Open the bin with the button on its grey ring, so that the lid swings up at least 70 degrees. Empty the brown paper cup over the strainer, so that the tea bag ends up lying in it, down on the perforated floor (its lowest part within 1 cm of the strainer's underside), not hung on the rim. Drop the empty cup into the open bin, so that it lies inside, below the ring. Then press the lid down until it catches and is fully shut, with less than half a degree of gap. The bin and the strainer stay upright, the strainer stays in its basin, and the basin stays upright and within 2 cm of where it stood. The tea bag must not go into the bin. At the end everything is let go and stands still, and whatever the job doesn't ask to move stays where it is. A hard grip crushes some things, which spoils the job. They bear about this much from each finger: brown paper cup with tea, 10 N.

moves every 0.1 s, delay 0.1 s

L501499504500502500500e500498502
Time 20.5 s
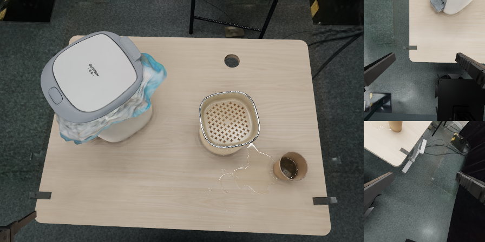C572 R619634217501581559584467544092e644632153 L419632242501594533600499499093e412622194

L505493517502506500500e499493508
L509490531502512500500e497487513
L512485544503517500500e495481518
L514482552505520500500e494476521
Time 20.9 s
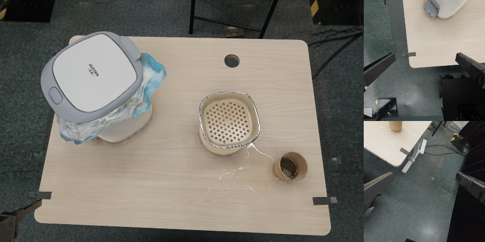C572 R619634217501581559584467544092e644632153 L421631248504594533599500489093e411620196

L515479556506522498500e494473522
L516476558507521496500e494470522
L516473556508520495500e494467522
L514471552509519495500e494468519
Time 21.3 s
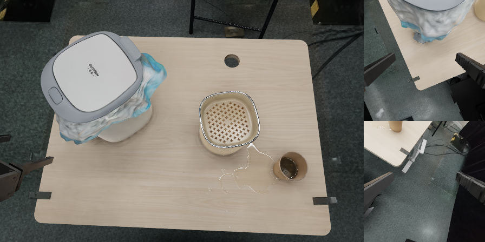C572 R619634217501581559584467544092e644632153 L429623275519591537589500454093e408608205

L512470547509516494500e494469517
L510472539509512494500e495474513
L508475529508508495500e497480509
L505482517505505497500e498487505
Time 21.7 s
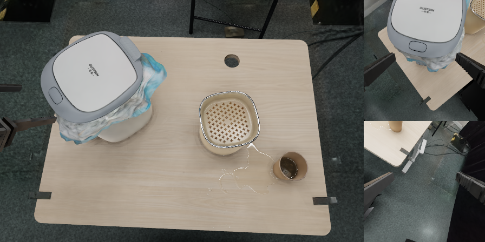C572 R619634217501581559584467544092e644632153 L433614292535585541576500435093e406597211

L503490507502502498500e500494503
L503494502
L502495500
L502495500
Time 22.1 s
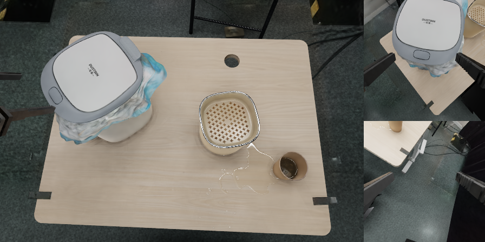C572 R619634217501581559584467544092e644632153 L434612295537583541575500433093e405594213

L502495501
L501497501
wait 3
L502508506e501502499
L504524517e503506498
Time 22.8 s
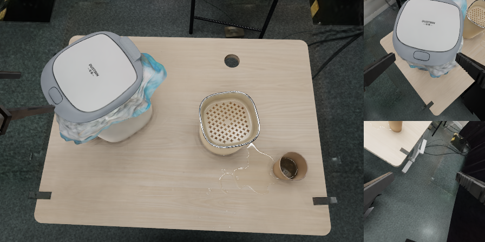C572 R619634217501581559584467544092e644632153 L434611296538582542575500433093e406594213

L503527518e503506498
L501515508e502504499
L500503501
hold
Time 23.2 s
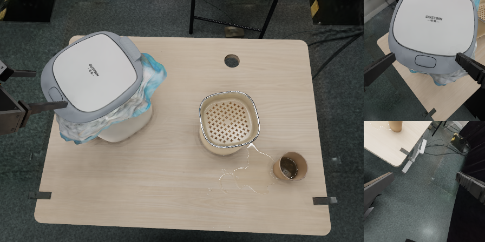C572 R619634217501581559584467544092e644632153 L435620301538583542575499433093e407596212

hold
hold
hold
L500501500500500500460
L500503500500500500460
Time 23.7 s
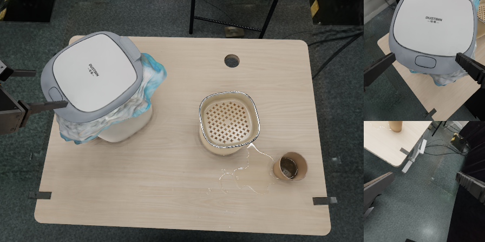C572 R619634217501581559584467544092e644632153 L435619301538583542574499433087e407596212

L500505500500500500460
L500505500500500500460
L500505500500500500460
L500505500500500500460
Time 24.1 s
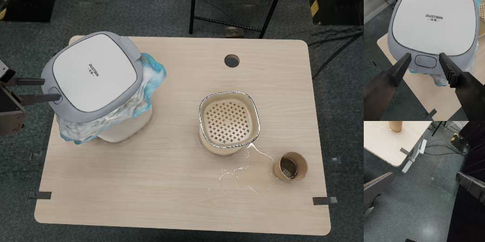C572 R619634217501581559584467544092e644632153 L435621301538583542574500433036e407597212

L500505500500500500470
L500505500500500500484
L500505500
L500505500
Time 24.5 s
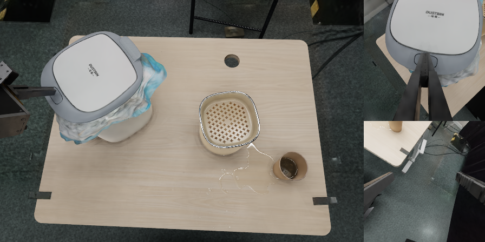C572 R619634217501581559584467544092e644632153 L435623301538583542575500433000e407598211

L500505500
L500505500
L500504500
L500504500
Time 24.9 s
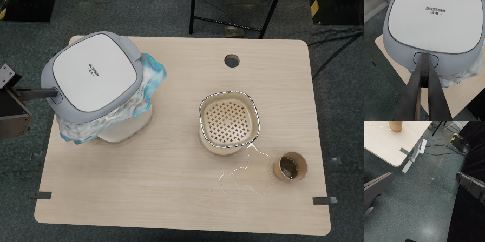C572 R619634217501581559584467544092e644632153 L435625301538583542574500433000e407599211

L500503500
hold
L498494499
L497489497
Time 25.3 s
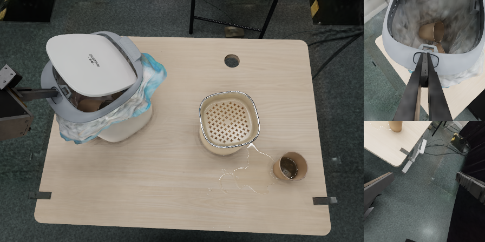C572 R619634217501581559584467544092e644632153 L435625301538582542574500433000e406599211

L496488497500500500530
L496487497500500500530
L497487497500500500540
L497487497501500500539
